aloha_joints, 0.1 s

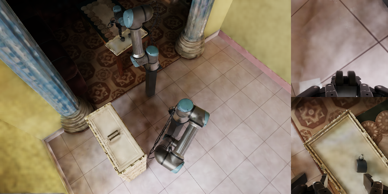R joints 2 -81 121 -130 -90 110, 151 -762 681, 1 0 -100, -30 -95 0, 72. L joints 122 20 107 -218 -113 -34, 207 468 77, 21 -32 -92, -88 35 -32, 37. Camera 540 727 2162, -19 -41 -89, -91 42 0
[2.134, 0.349, 1.868, -3.798, -1.971, -0.592, 0.42, 0.032, -1.414, 2.110, -2.266, -1.568, 1.915, 0.82]

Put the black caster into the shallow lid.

[1.895, 0.515, 1.658, -4.137, -2.072, -0.271, 0.00, 0.032, -1.414, 2.110, -2.266, -1.568, 1.915, 0.83]
